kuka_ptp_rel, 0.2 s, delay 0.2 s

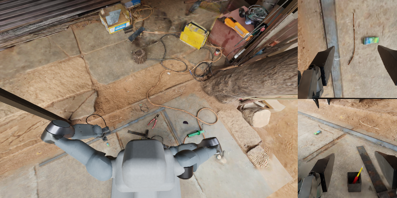R joints -33 37 -83 99 24 29 22, 196 8 167, 39 85 -34, 91 -41 0, 58. L joints -46 -32 146 -107 -58 20 5, 248 396 141, -1 0 -100, -92 -40 1, 59. Camera 39 -10 1528, 41 -2 -91, -3 -100 1

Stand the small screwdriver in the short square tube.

END
